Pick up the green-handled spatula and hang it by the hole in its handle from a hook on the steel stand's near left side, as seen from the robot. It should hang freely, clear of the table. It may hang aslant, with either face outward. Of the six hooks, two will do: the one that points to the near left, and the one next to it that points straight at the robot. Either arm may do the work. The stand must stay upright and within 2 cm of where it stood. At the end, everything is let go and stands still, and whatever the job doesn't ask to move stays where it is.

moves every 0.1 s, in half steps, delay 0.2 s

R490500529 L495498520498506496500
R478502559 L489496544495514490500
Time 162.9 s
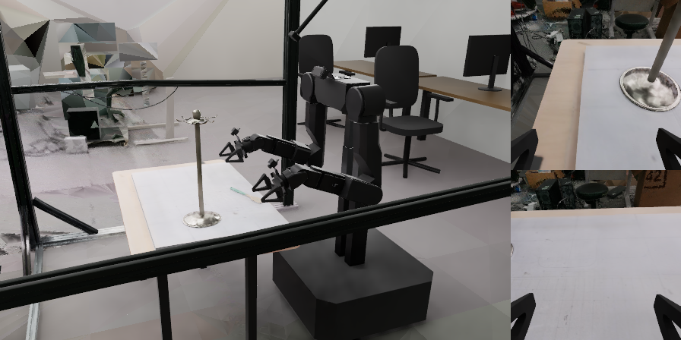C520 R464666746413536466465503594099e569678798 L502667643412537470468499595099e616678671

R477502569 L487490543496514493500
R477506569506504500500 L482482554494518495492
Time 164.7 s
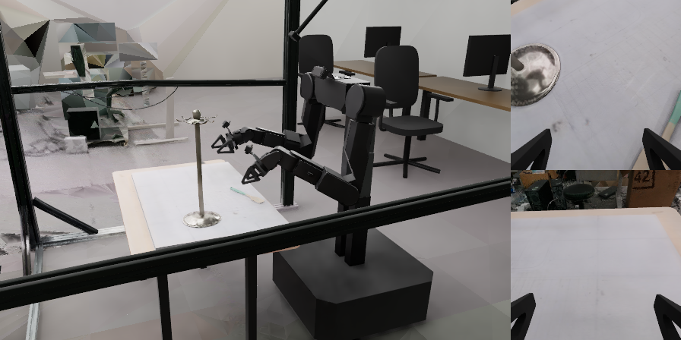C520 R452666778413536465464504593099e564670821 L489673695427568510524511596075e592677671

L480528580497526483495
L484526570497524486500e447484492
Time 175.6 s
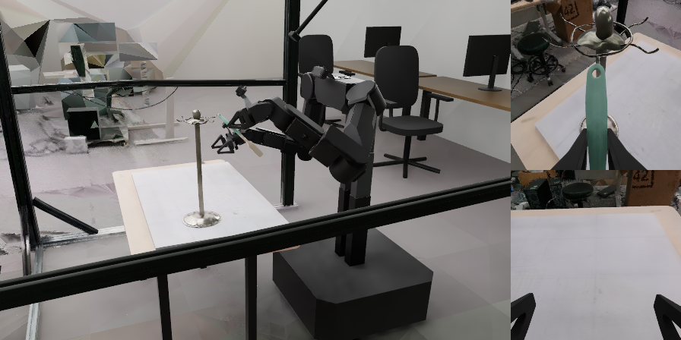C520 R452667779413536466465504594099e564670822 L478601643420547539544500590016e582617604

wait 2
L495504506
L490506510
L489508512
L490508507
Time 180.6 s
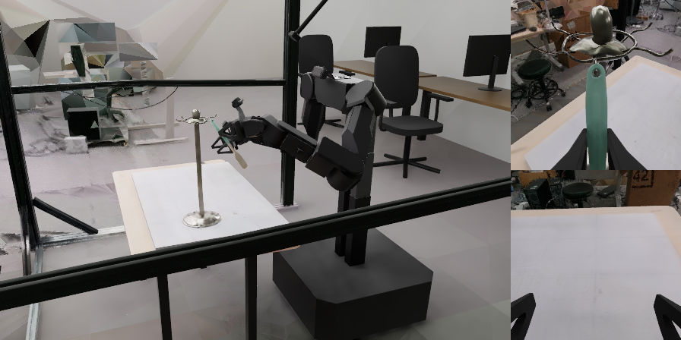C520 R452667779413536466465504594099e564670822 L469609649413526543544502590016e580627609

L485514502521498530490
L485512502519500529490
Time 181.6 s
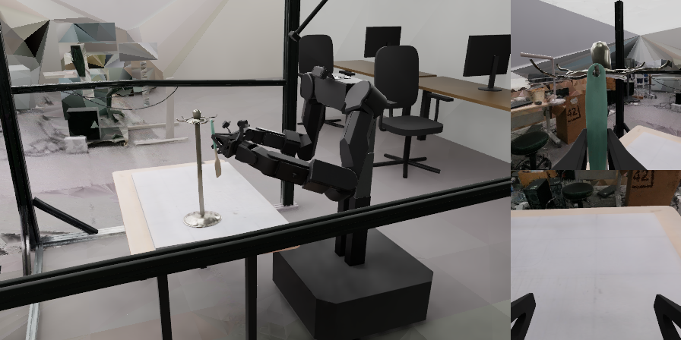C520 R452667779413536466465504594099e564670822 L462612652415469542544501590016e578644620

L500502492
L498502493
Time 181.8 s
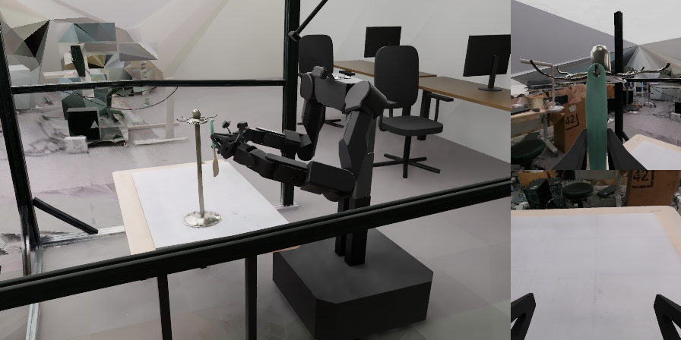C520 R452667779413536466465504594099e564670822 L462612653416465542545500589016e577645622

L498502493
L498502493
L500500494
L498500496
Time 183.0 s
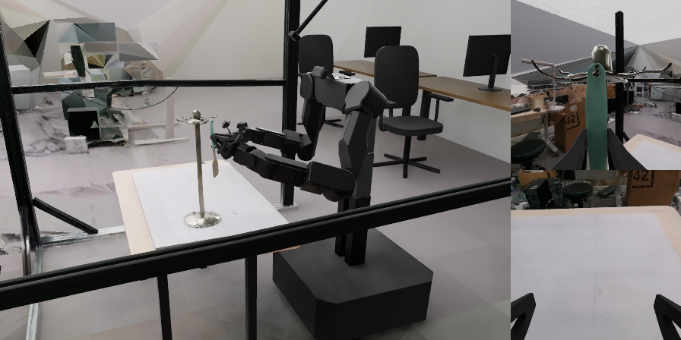C520 R452667779413536466465504594099e564670822 L462612652416465542544500590017e577645622

L503496503
L503496503
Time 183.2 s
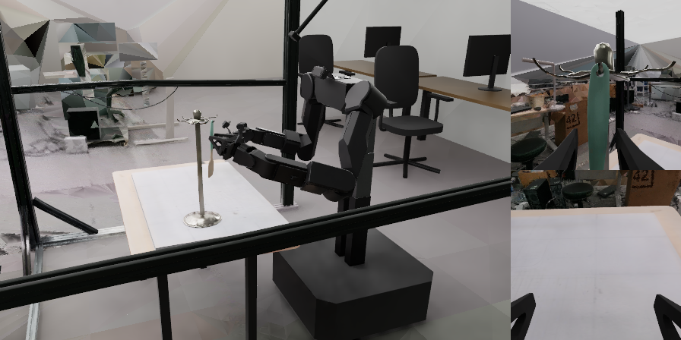C520 R452667779413536466465504594099e564670822 L462613652416465541544500590033e577645622

L503498503
L503498503
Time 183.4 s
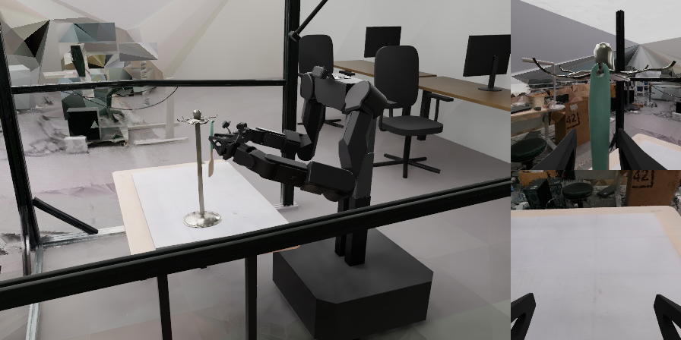C520 R452667779413536466465504594099e564670822 L462613652416466541544500590034e577645622

L510498498500500500521
L515500495500500500521
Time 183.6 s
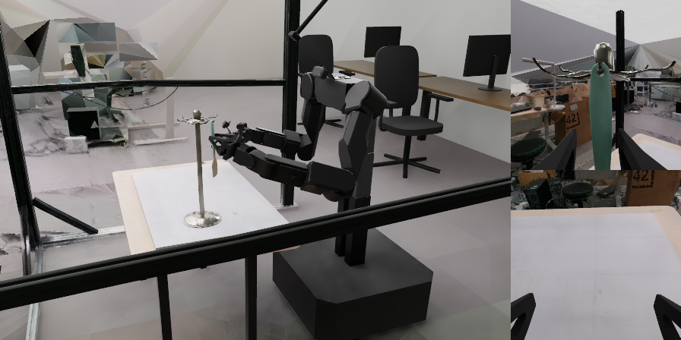C520 R452667779413536466465504594099e564670822 L462613652416466541544500590034e577645622

L540498480499500501532
L556492470500500503522
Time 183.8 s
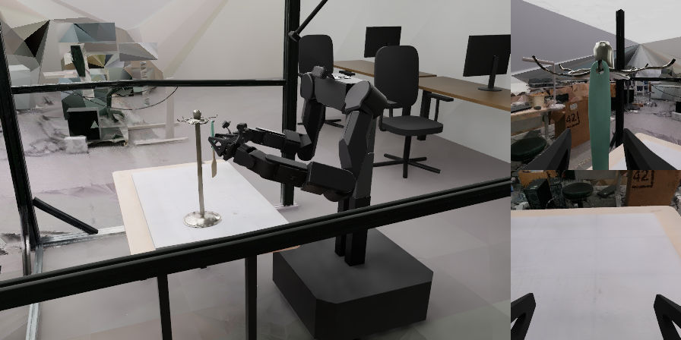C520 R452667779413536466465504594099e564670822 L462614652416466541544499590048e577646622

L554494463497498500512
L543494469496498502522
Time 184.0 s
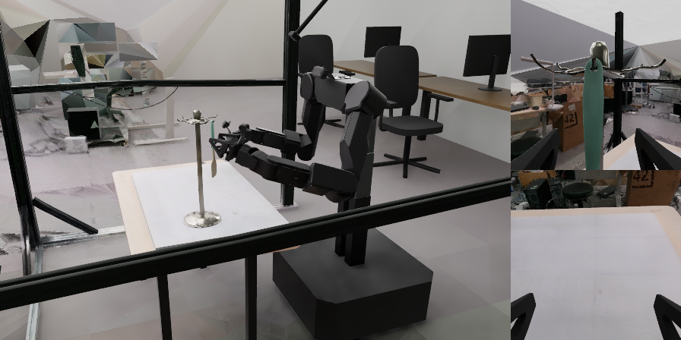C520 R452667779413536466465504594099e564670822 L465614652416465541545498589068e580647622

L538490480497500503521
L536492479497500500512
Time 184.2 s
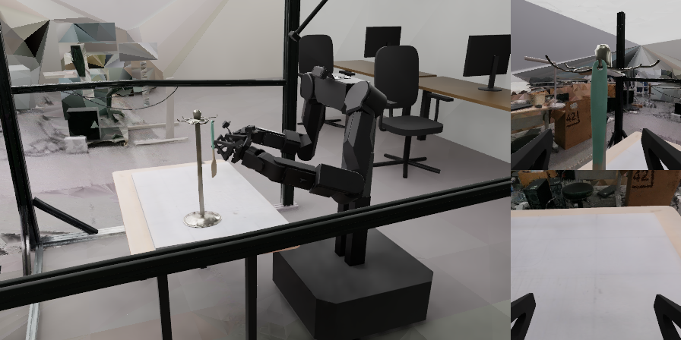C520 R452667779413536466465504594099e564670822 L470614648416465541544498590078e585646620

L530494479
L526490481
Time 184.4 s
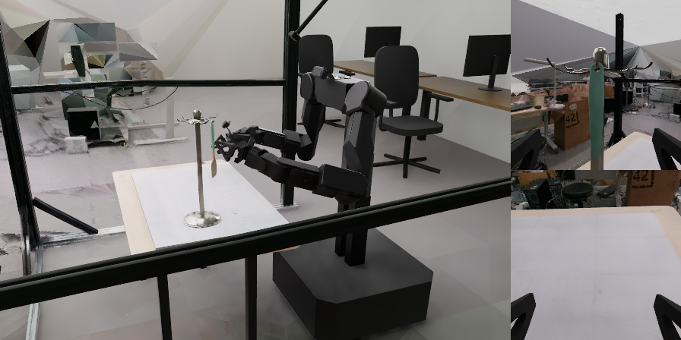C520 R452667779413536466465504594099e564670822 L472614647416465541545498590093e588646619

L522492485
L522494485
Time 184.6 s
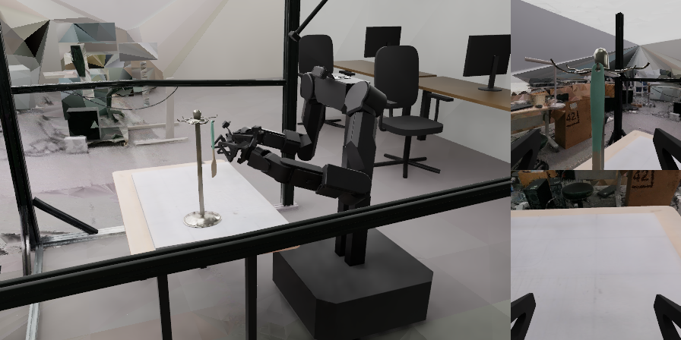C520 R452667779413536466465504594099e564670822 L475614646416465541544498590094e590646618

L522494485
L522492485
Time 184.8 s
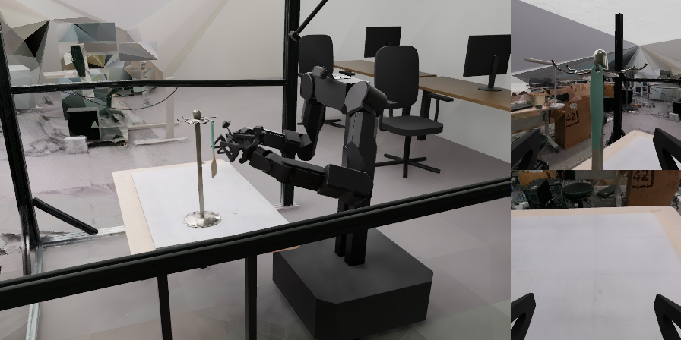C520 R452667779413536466465504594099e564670822 L476614645416465541545498590094e591646617

L518492487
L512492490
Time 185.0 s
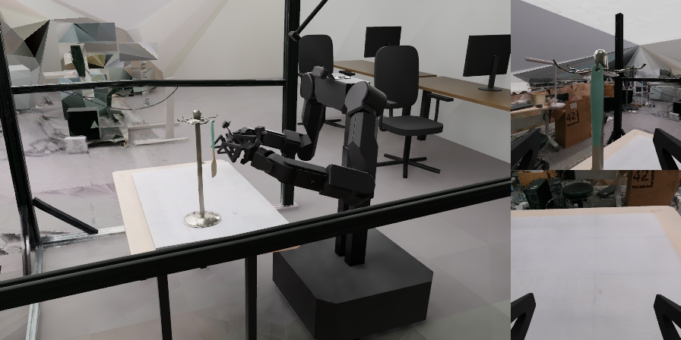C520 R452667779413536466465504594099e564670822 L477614645416465541544498590094e593646617

L508494491
L508494494
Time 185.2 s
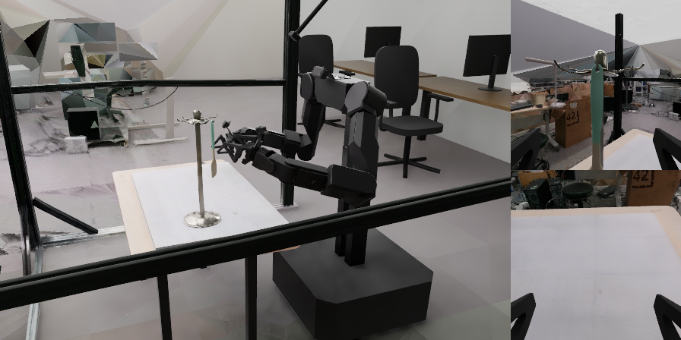C520 R452667779413536466465504594099e564670822 L478614644416466541544499590094e594645617

L508494491
L507494493
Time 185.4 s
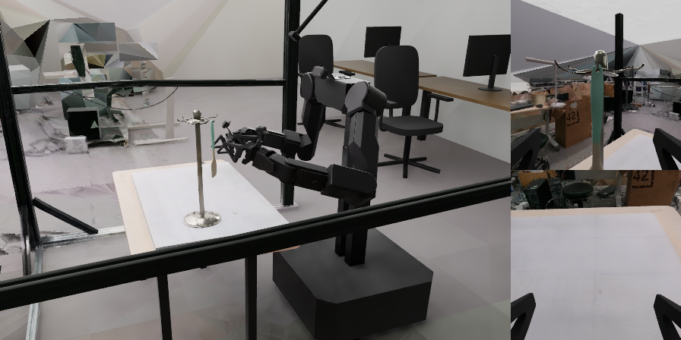C520 R452667779413536466465504594099e564670822 L478614644416466541544499590094e594645617

L503496497
hold
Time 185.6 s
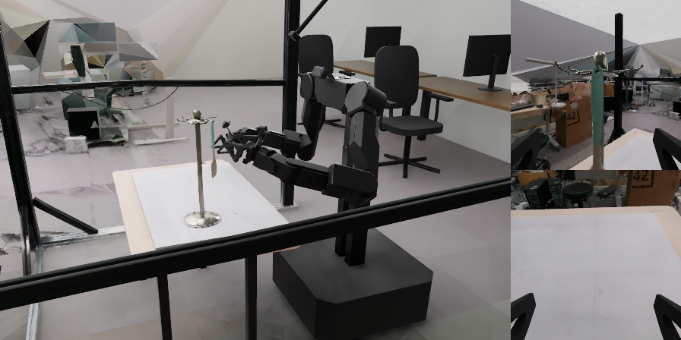C520 R452667779413536466465504594099e564670822 L479614643416466541544499590094e594645616

hold
hold
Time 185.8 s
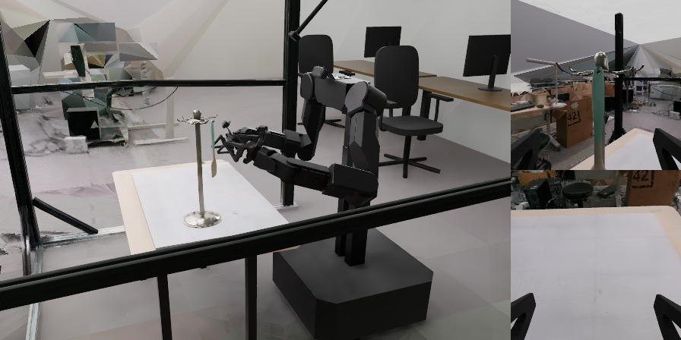C520 R452667779413536466465504594099e564670822 L479613643416466541544500590094e595645616

hold
hold
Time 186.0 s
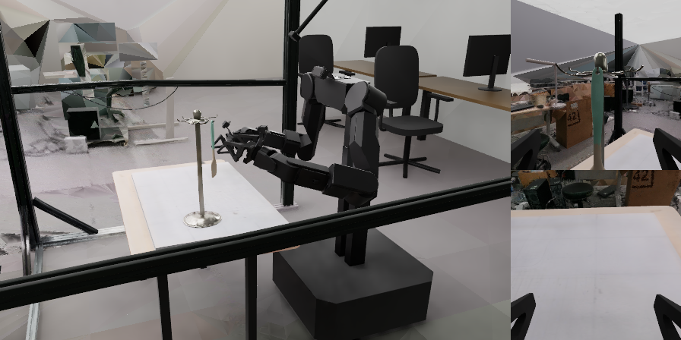C520 R452667779413536466465504594099e564670822 L479613643416466542544500590094e595645616

hold
hold
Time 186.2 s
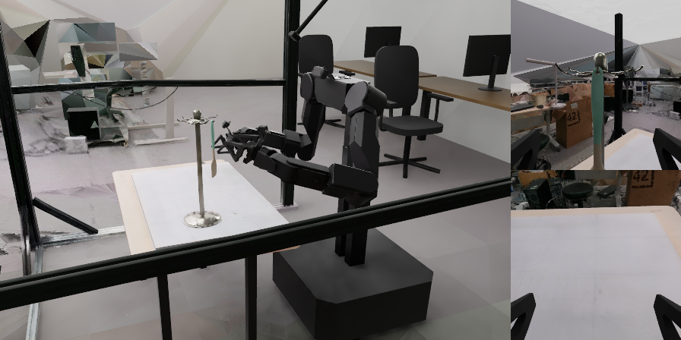C520 R452667779413536466465504594099e564670822 L479613643416466541544500590094e595645616

hold
hold
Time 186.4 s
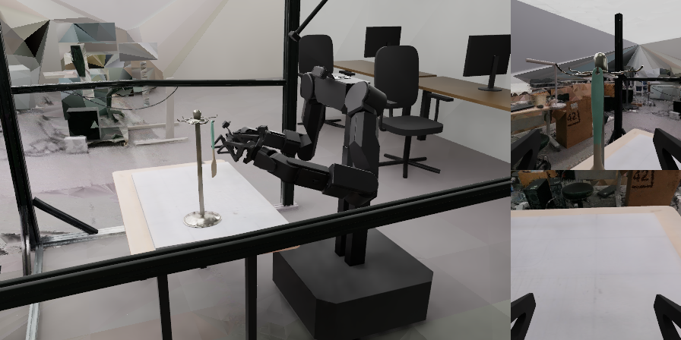C520 R452667779413536466465504594099e564670822 L479613643416466541544500590094e595645616

hold
hold
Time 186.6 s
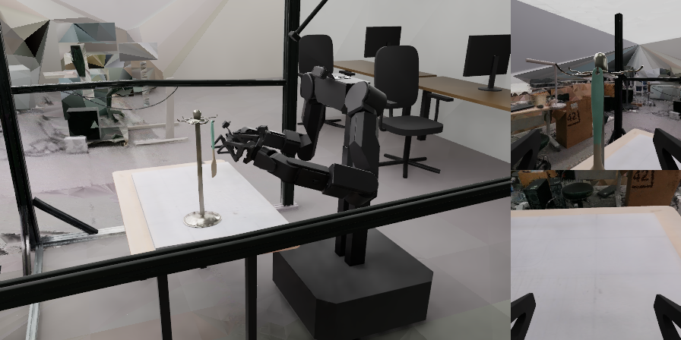C520 R452667779413536466465504594099e564670822 L479613643416466541544500590094e595645616

hold
hold
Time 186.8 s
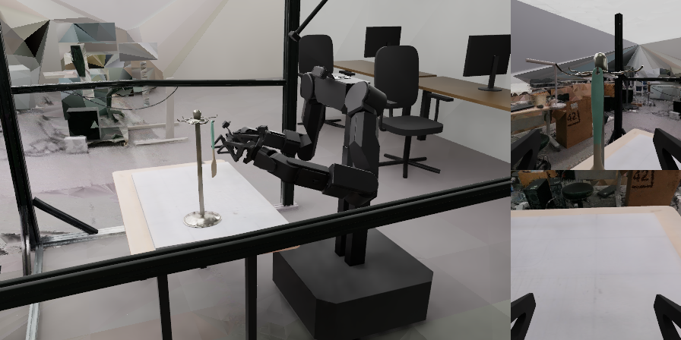C520 R452667779413536466465504594099e564670822 L479613643416466542544500590094e595645616

hold
hold
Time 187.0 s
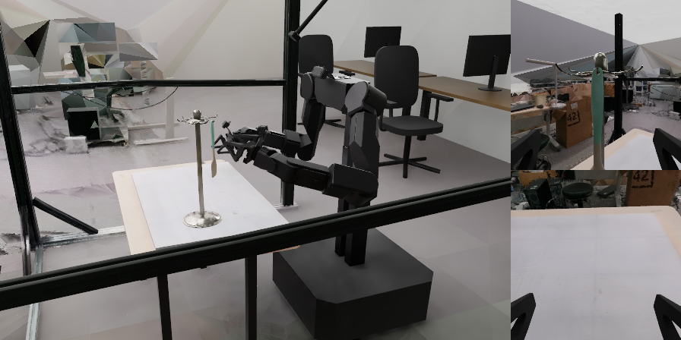C520 R452667779413536466465504594099e564670822 L479613643416466542544500590094e595645616

done
